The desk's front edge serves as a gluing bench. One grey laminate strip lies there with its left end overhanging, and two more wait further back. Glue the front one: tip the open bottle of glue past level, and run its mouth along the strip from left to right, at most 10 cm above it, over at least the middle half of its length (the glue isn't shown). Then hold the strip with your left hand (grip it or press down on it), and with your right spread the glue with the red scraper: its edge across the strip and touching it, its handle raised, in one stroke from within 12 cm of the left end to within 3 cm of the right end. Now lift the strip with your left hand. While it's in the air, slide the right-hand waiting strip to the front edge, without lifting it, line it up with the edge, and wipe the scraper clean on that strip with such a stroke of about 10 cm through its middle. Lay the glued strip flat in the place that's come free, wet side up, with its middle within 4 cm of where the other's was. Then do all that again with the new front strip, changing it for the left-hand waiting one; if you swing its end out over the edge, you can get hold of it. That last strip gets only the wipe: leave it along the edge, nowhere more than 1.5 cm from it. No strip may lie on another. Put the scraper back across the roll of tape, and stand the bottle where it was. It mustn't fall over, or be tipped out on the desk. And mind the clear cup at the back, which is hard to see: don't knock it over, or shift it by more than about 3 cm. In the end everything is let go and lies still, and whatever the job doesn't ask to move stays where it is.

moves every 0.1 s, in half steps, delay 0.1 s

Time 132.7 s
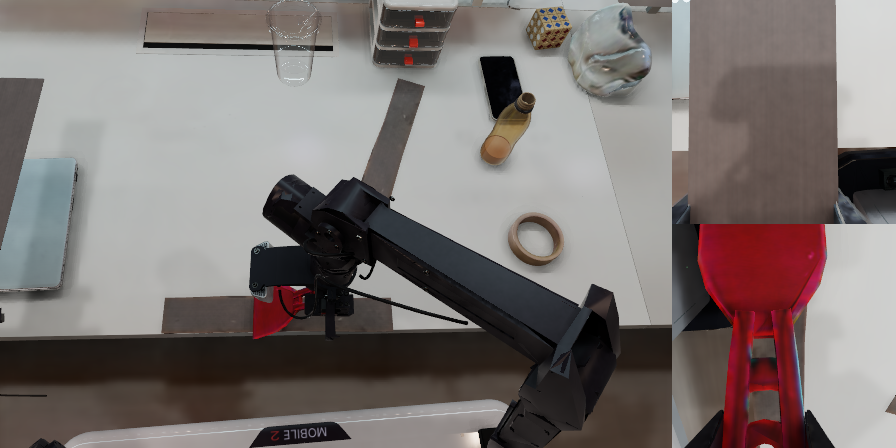C565 R508687310494600498500502600036 L395674300497590544600501503064

hold
hold
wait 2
R502508500
R506516500502502500490
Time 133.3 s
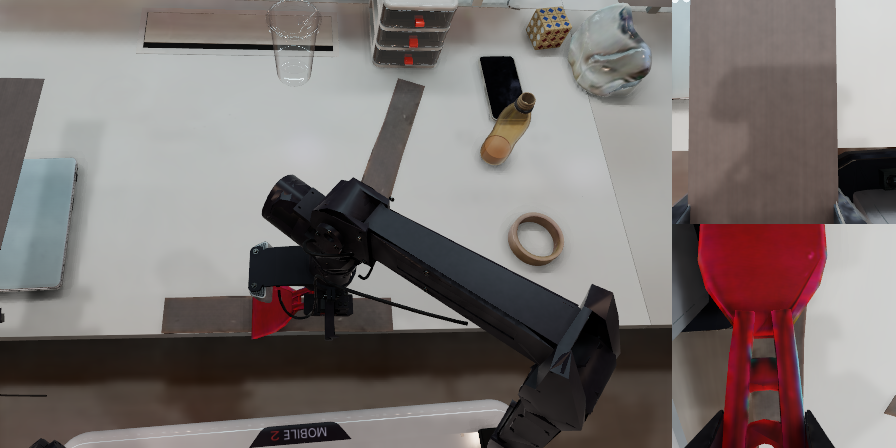C565 R507687310494600499499501600036 L395674300497590544600501503064

R512532501
R516538505504504500490
R530534506506504500490
R546524508506504500490
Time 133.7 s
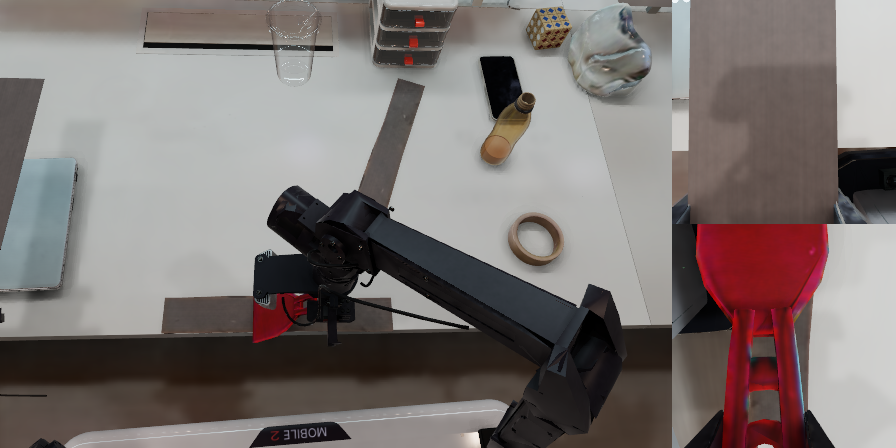C565 R509693309493600499500501600036 L395674300497590544600501503064

R566514507
R576508506
R580506505
R578506502
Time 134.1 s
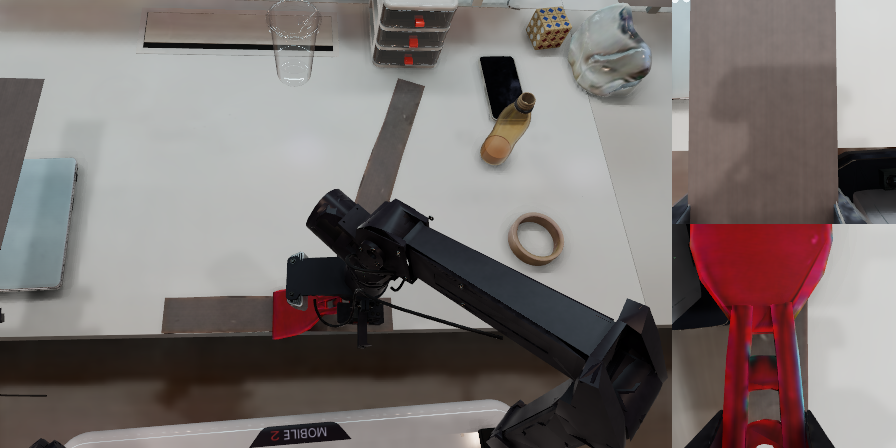C565 R522695310492600501502499600036 L395674300497590544600501503064

R578506502
R576504502
R564482499
R552460498
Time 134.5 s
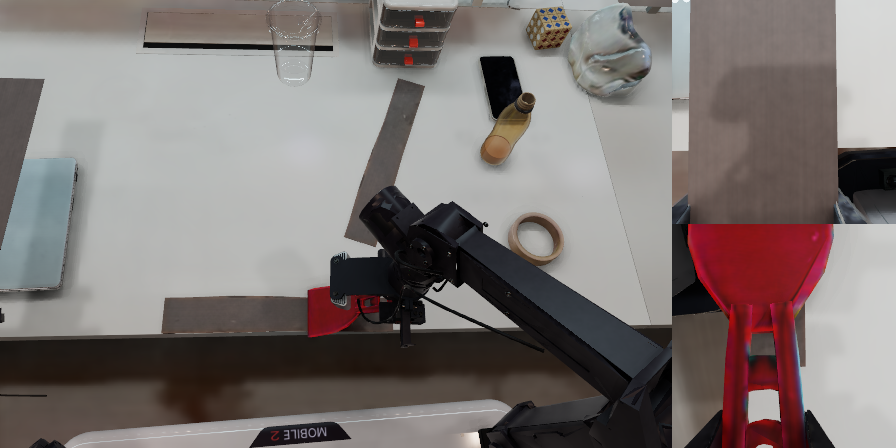C565 R536694311493600502502498600036 L395674300497590544600501503064

R550454500500508502490 L511502507500498500490
R554458502502518506490 L521504512500496500490
R567480510507536511490 L546510528500490500490
R575498516511548513490 L565514539498484500490
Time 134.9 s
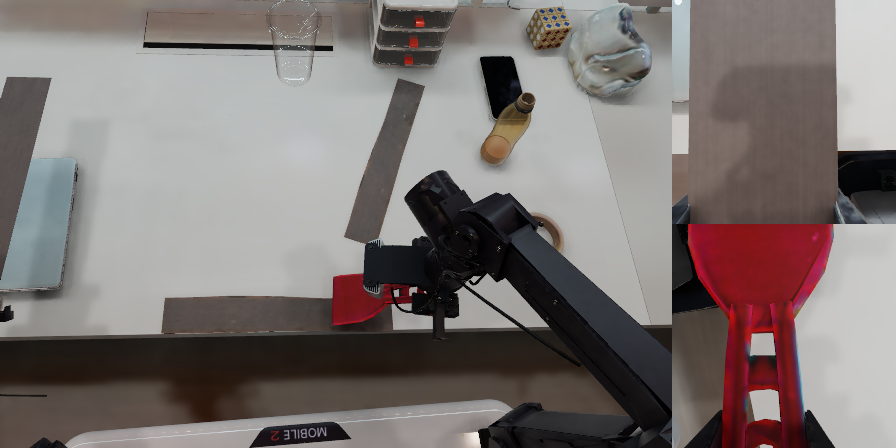C565 R544687312490599505510496599036 L399675302497590544600501503064

R581512521515556515490 L586518551498476500490
R580516527517560517490 L594520558500470500490
R580516529518560520490 L597520564502468500490
R578516528518560520490 L597520566502466502490
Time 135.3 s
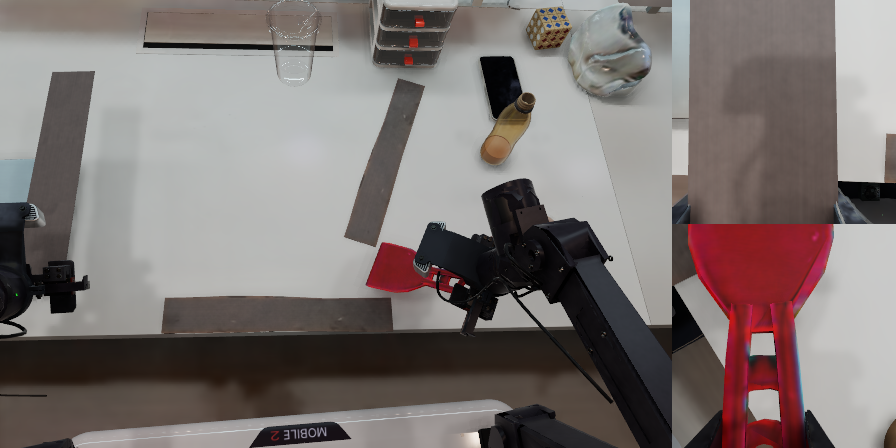C565 R562689316485597521549489586036 L420680313494591541599501512064

R578516528518560522490 L599518568502466502490
R580516531518560522490 L599516570504466502490
R580514531518560520490 L599516570506466502490
R580512531518560520490 L599516568506468502490
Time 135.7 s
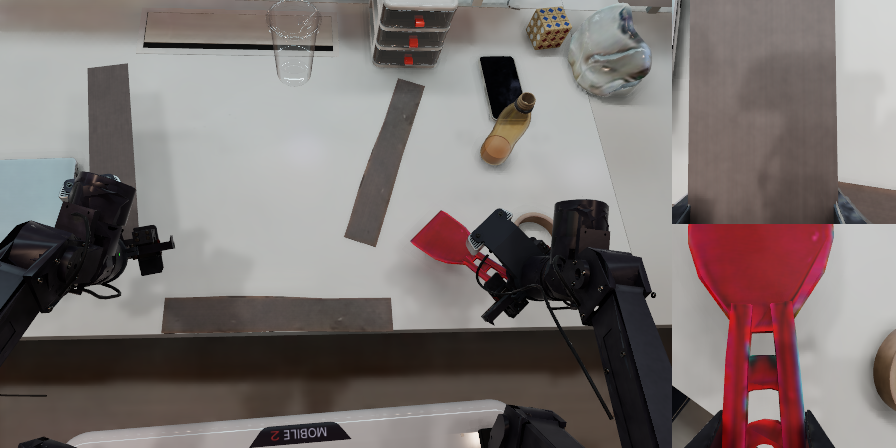C565 R575692320485592535576489563036 L439684323488592538597503524064

R582512531520560520490 L599516568506470502490
R584514533520560520490 L599516568504470502490
R580516533518558520490 L595520562504472504490
R578518532518558520490 L590524556503474506490
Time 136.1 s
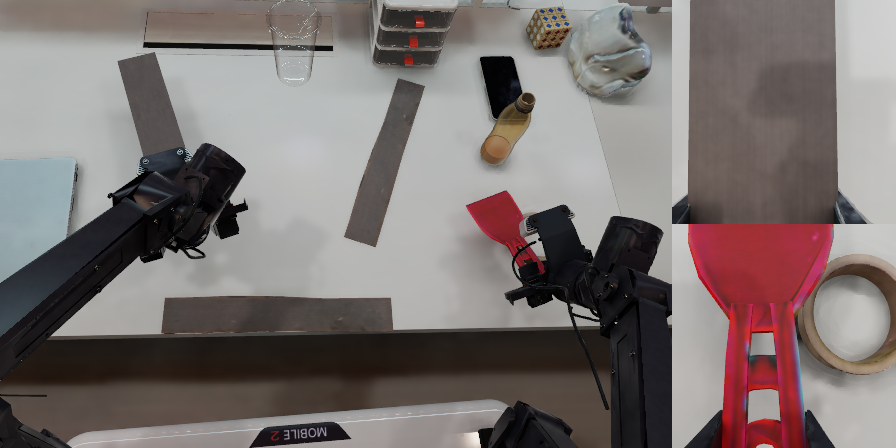C565 R593696325493586551597494524036 L463689338483592536592502540064

R560530527517546515490 L565546537502480506490
R546540526513534511490 L540564523502484506490
R524546520509518507490 L513576513503490506490
R511546517508508503490 L499576516508492505490
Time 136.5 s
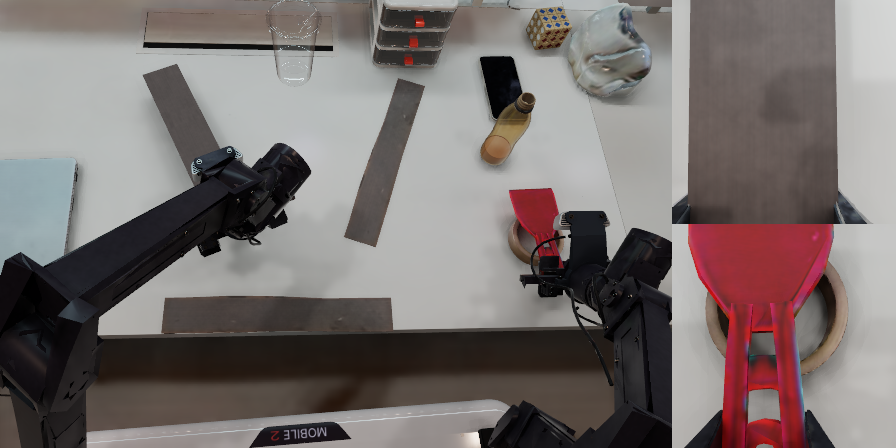C565 R601703328499582557600500502036 L474700342479592533588503547064

R505532510 L491562513508496505490
R503518506 L489548515506498504490
R503504506 L489526513505498506490
R502502504 L491514509505498506490
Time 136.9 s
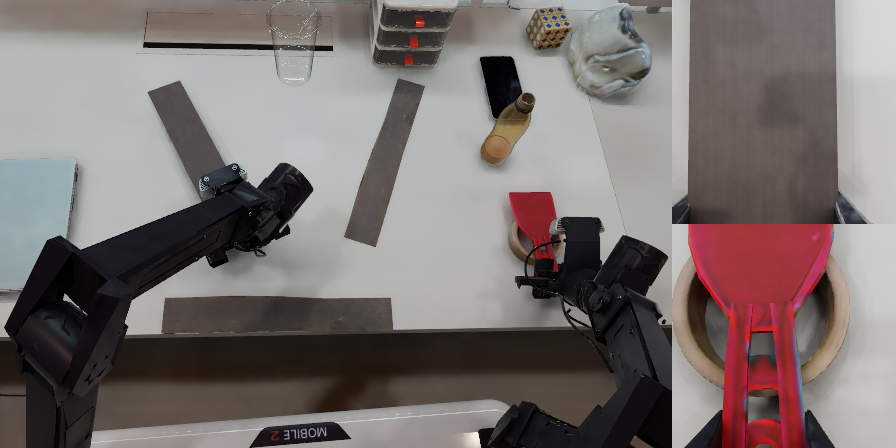C565 R602708330500581558600500500036 L474712343479592534587502548064

L490506503503498506490
L490502501
L490500501
L490500501
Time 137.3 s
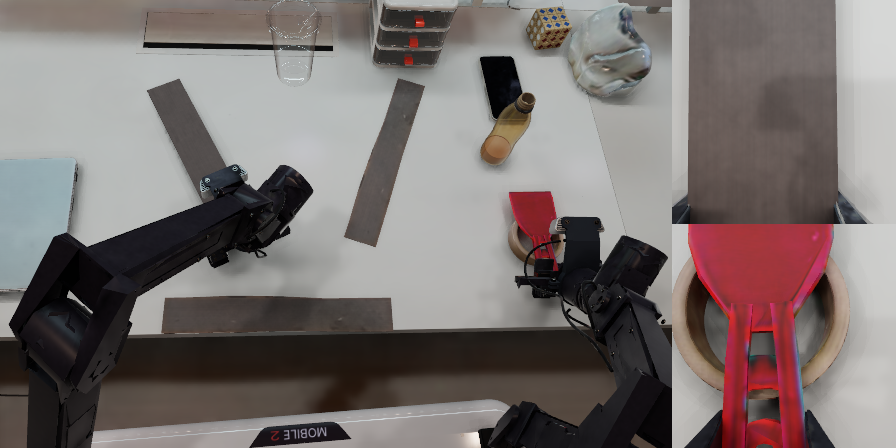C565 R602708330500581559600500500036 L474713344478591535587502549064

L488500501
L490498501
L494498502
L496498502
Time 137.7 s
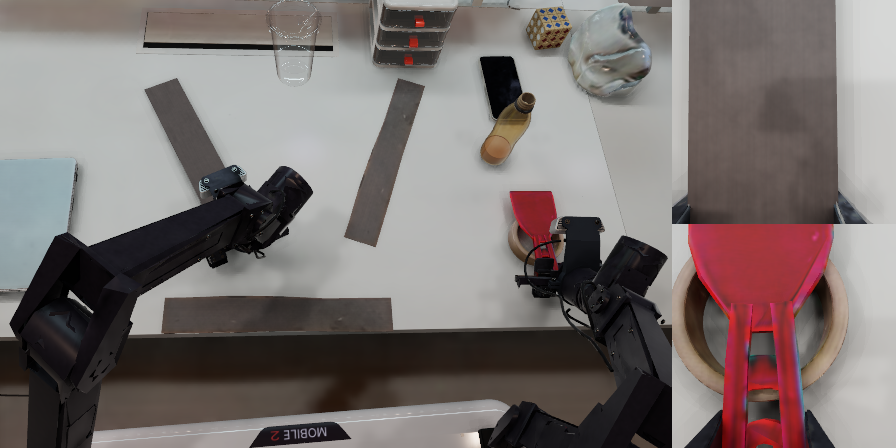C565 R602709330500581559600500500036 L473713344476591535587504549064

hold
hold
hold
R500500500500500500526 L500498500500500500520
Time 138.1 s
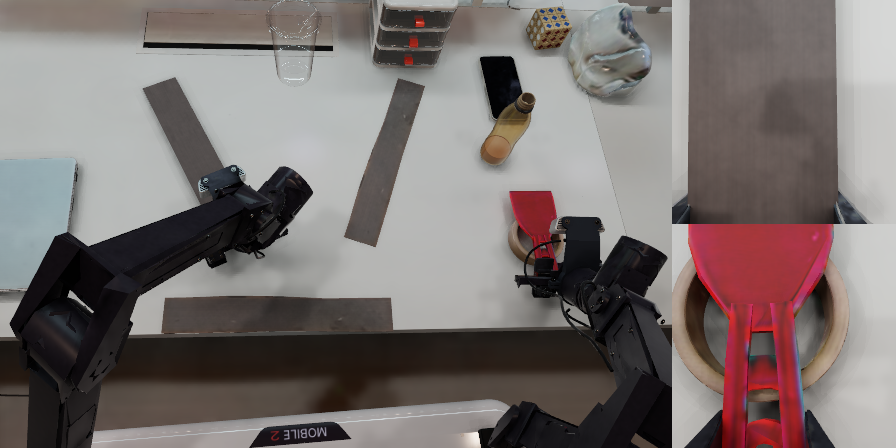C565 R602709330500581559600501500036 L473713344476590535587504549064

R500500500500500500526 L500498502500500500520
R500500498500500500520 L500500500500500498515
hold
hold
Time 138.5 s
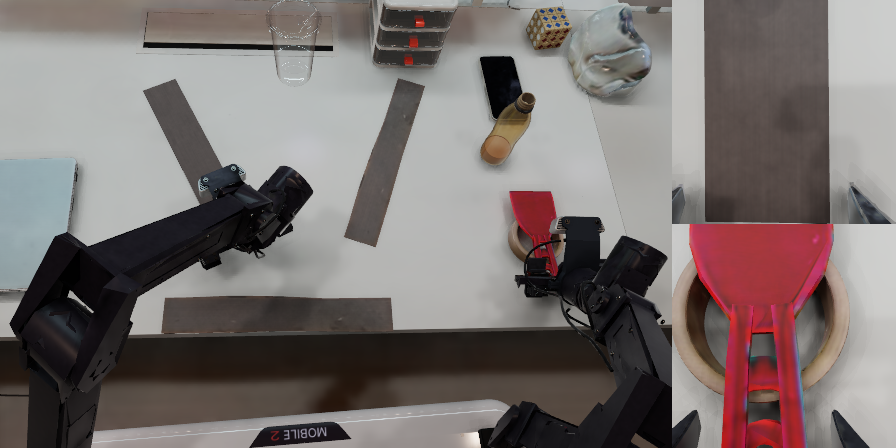C565 R602709330499581559600501500060 L473713344475590535587505549082

hold
hold
hold
hold
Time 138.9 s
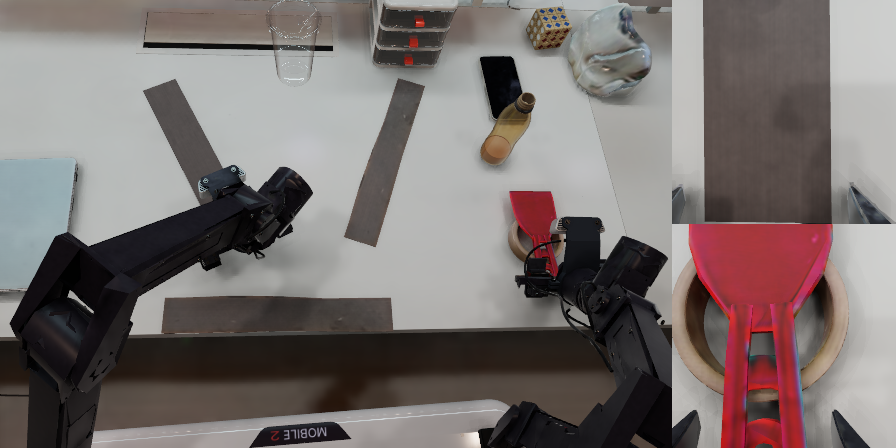C565 R602708330500581559600501500060 L473713344476591535587504549082

R500490496 L504486498
R498480494 L504474494
R499452484 L497446482
R500432474 L492426471
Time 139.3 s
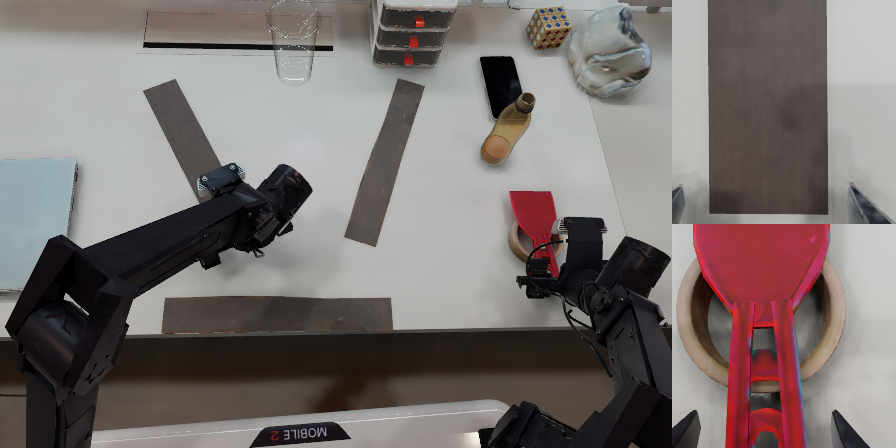C565 R602706329500581559600501499060 L473710343476591535587503549082

R499414460498498500512 L472416456
R496408448496498502512 L450418444
R496414446496498502521 L424424430
R494424445496498504515 L410428424
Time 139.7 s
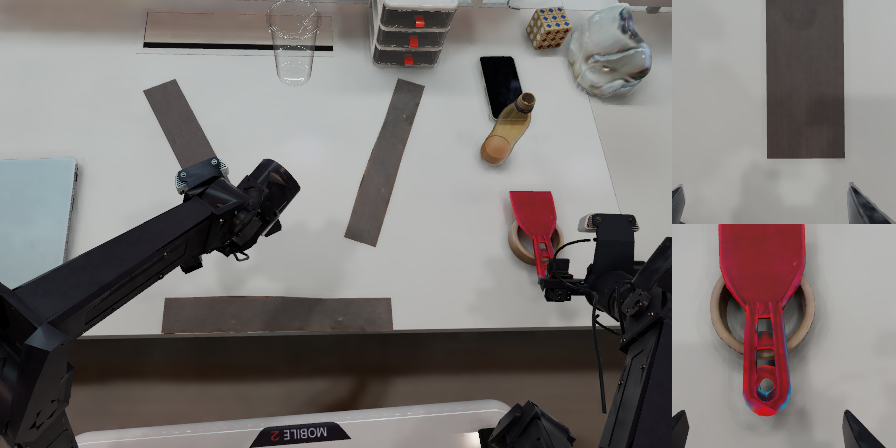C565 R603687321501580560600500498077 L466692333478590537587501549082

R493450459496496504508 L411438431
R492466473 L423446437
R493486487 L447466456496502504500
R496494496 L464478469496504504500
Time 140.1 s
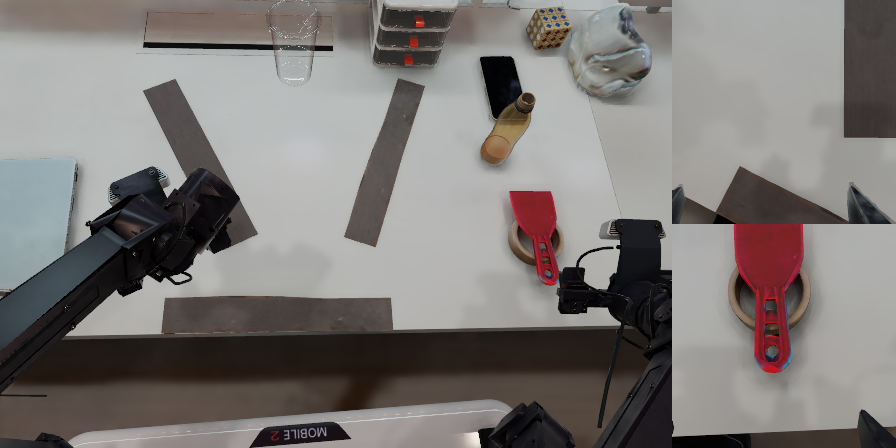C565 R602679315500581559600501499085 L451680323477590537586501551082

L483494485496502504500
L495500492
L500504498
hold
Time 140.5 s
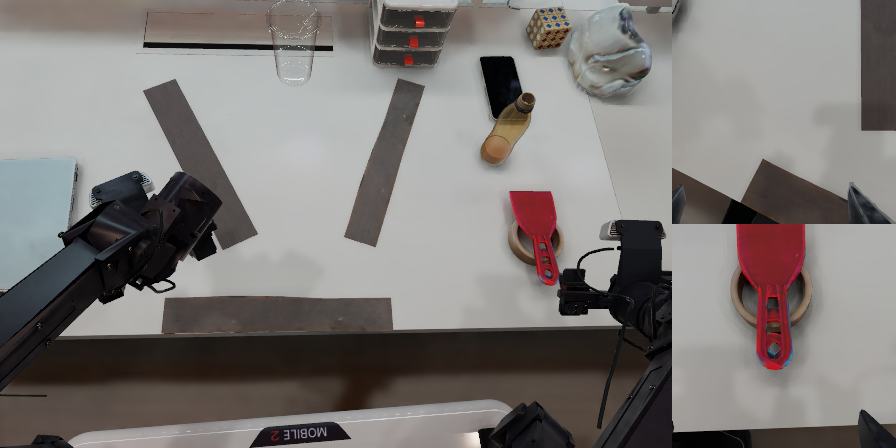C565 R602679315499581559600501500085 L449679321477590536587503549082

hold
hold
hold
hold
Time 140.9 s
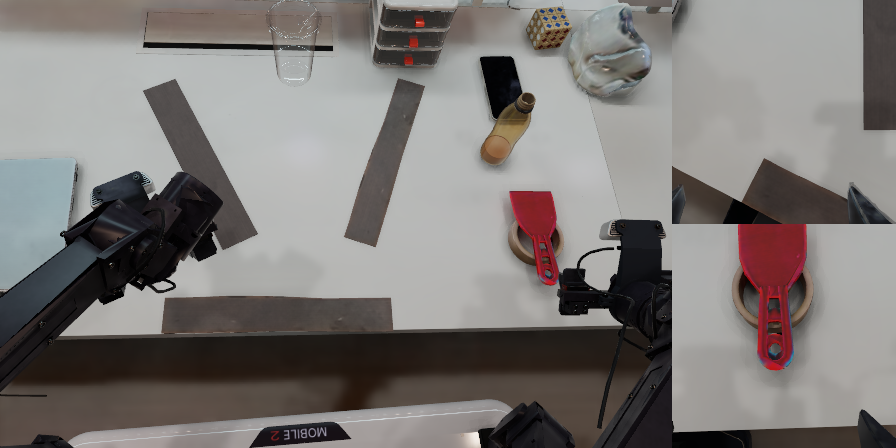C565 R602679315499581559600501500085 L449679320476591535587504549082

hold
hold
hold
hold
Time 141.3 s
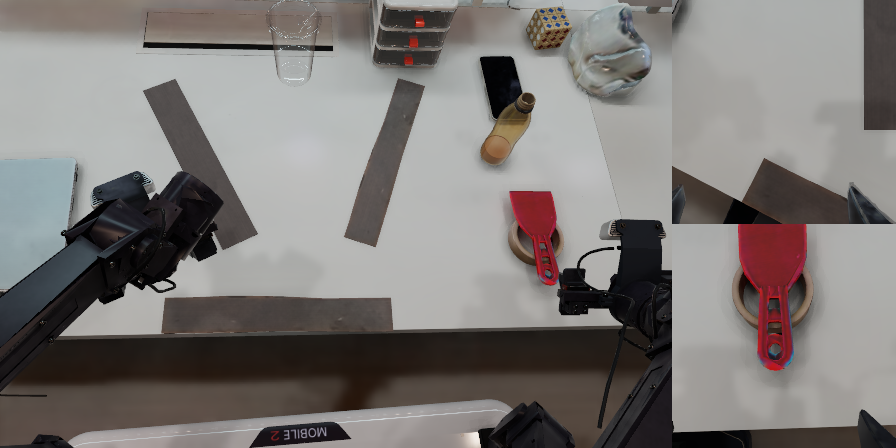C565 R602679315499581559600501500085 L449679321476591535587504549082

hold
hold
hold
hold
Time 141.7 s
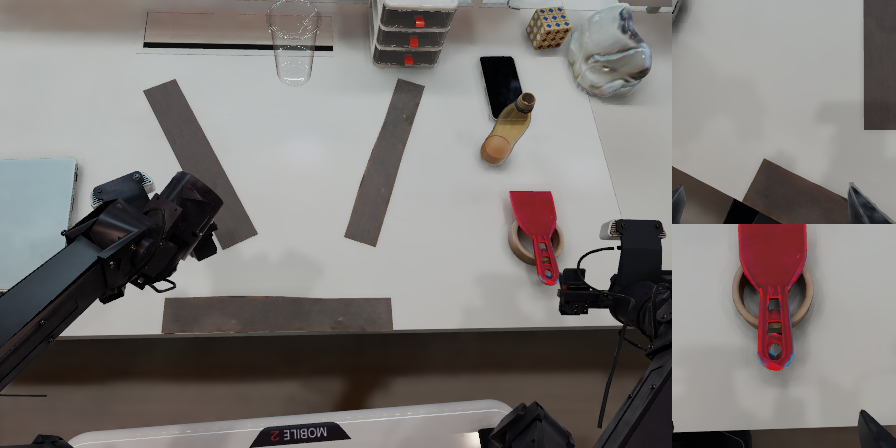C565 R602679315499581559600501500085 L449679321476591535587504549082

hold
hold
hold
hold
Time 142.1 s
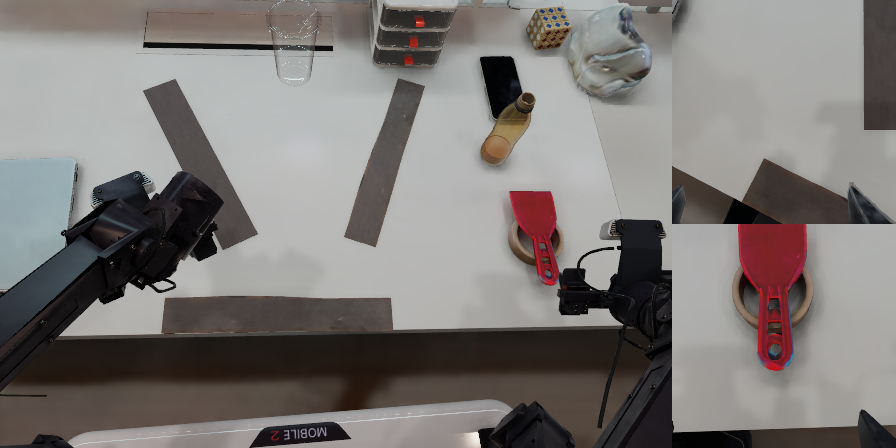C565 R602679315499581559600501500085 L449679321476591535587504549082

done
